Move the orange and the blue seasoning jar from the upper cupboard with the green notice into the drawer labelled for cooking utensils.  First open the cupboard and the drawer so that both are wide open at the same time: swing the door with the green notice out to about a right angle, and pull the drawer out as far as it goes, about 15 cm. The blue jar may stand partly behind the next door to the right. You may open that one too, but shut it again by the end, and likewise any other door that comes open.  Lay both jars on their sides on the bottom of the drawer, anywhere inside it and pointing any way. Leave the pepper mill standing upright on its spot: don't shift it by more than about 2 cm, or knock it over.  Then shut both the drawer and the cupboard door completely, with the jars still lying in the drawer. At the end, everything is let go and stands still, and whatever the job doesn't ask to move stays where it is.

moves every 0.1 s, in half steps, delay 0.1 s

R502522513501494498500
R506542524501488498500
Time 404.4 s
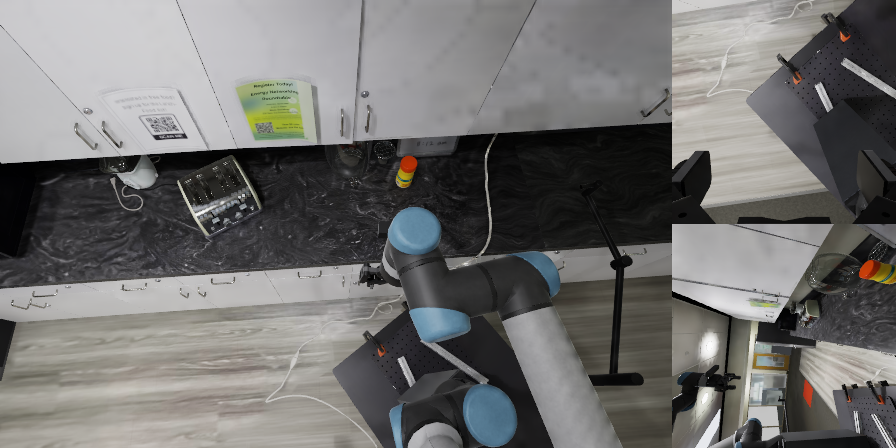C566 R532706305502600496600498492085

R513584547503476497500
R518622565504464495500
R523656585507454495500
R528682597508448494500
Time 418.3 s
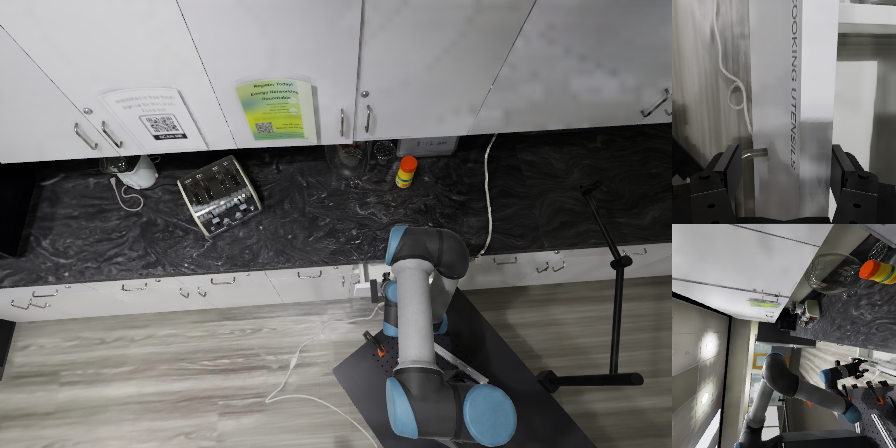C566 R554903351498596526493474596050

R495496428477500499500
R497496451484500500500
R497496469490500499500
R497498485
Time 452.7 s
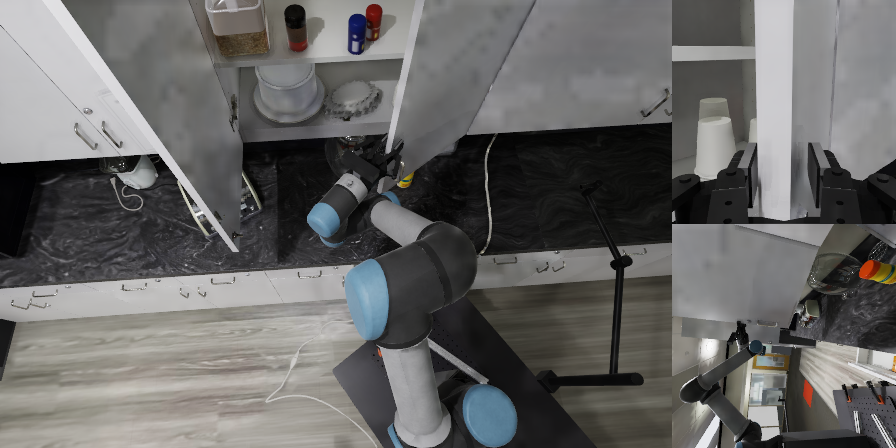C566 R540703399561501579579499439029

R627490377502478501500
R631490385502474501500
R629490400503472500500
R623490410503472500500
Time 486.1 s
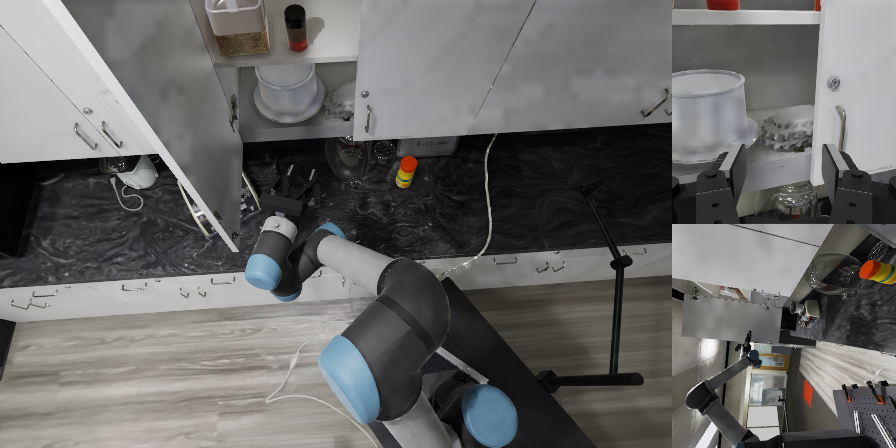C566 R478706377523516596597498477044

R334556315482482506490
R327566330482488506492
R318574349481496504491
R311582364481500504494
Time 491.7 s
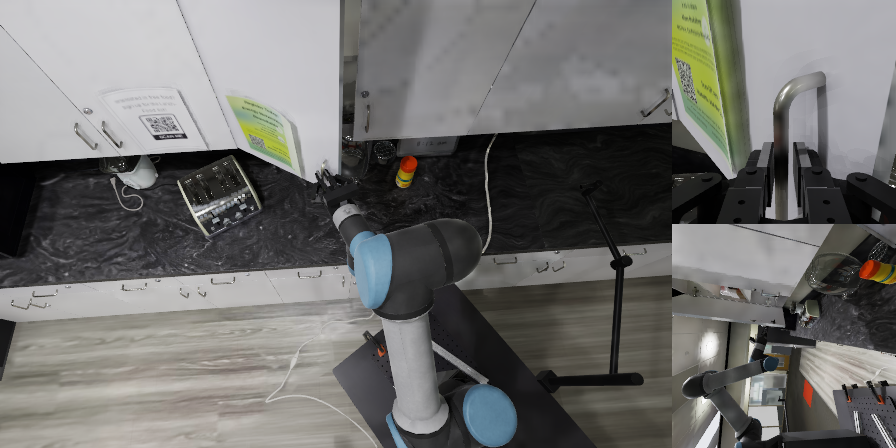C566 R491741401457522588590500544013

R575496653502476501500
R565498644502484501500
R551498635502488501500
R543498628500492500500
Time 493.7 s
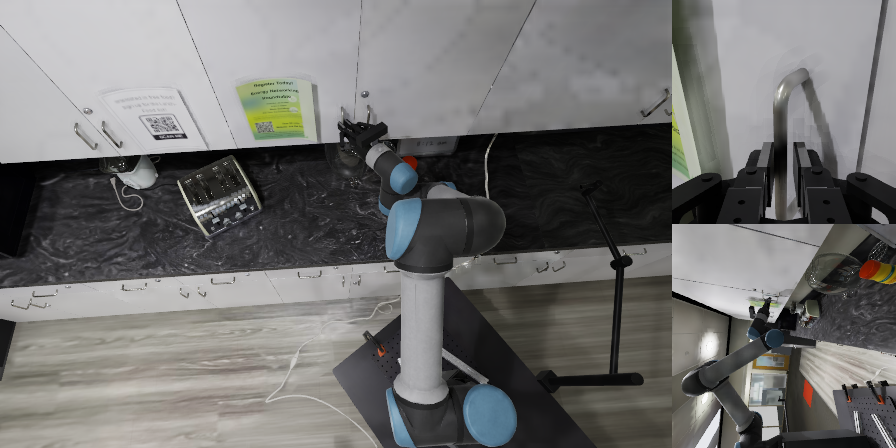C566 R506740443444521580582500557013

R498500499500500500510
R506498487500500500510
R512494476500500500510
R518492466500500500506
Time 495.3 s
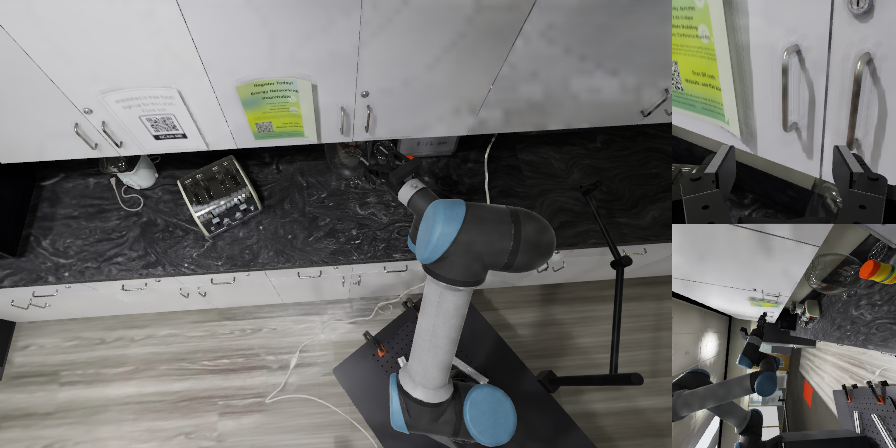C566 R527736411444521580582500557058

R503488484
R499490492
R498490493
R497492495
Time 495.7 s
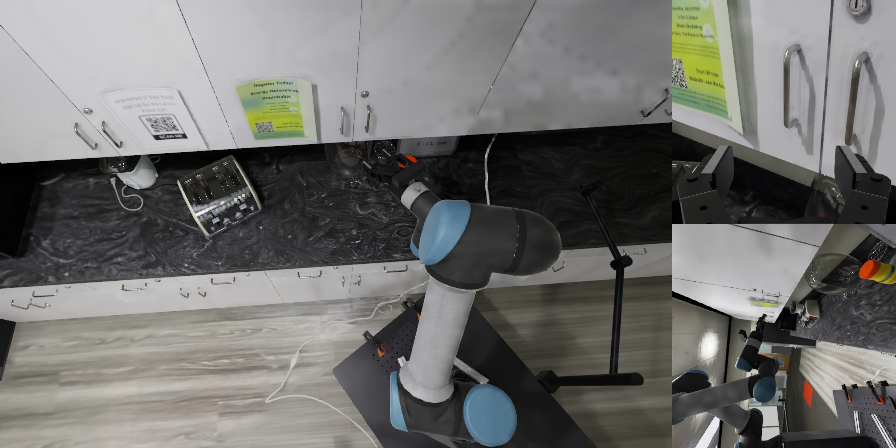C566 R528735408444521580582500557060

R497494497
R498496499
hold
hold
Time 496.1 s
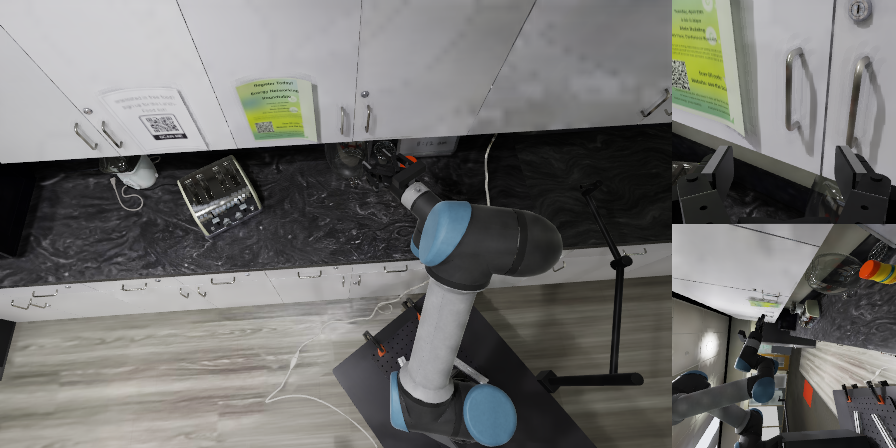C566 R528734408444521580582500558060

hold
hold
hold
hold
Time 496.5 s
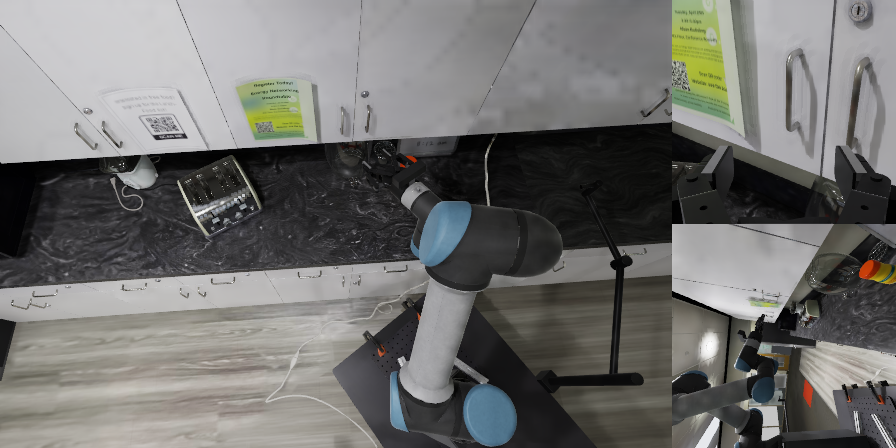C566 R528734408444521580582500558060

hold
hold
hold
hold
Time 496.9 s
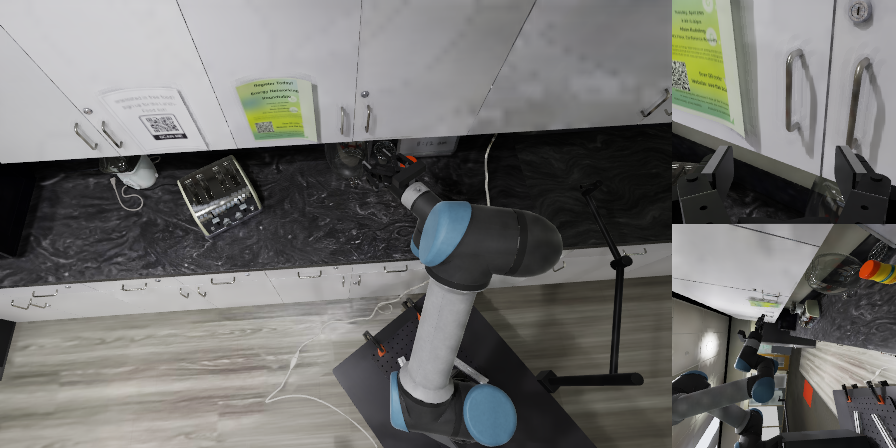C566 R528734408444521580582500558060

hold
hold
hold
hold
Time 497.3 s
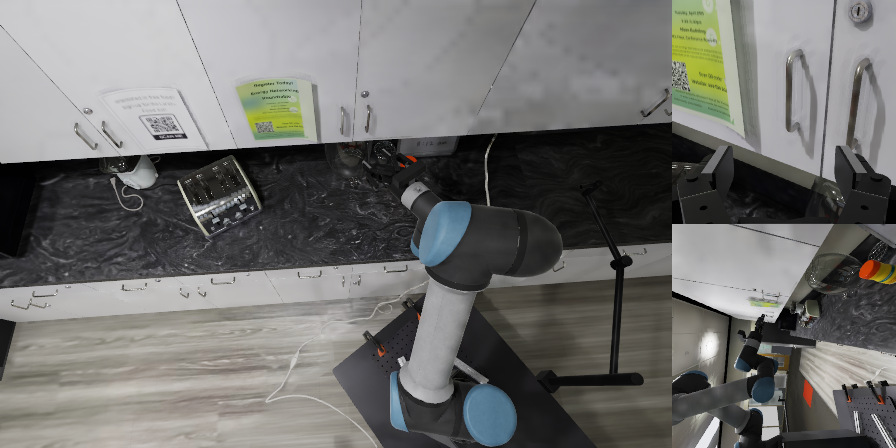C566 R528734408444521580582500558060

done
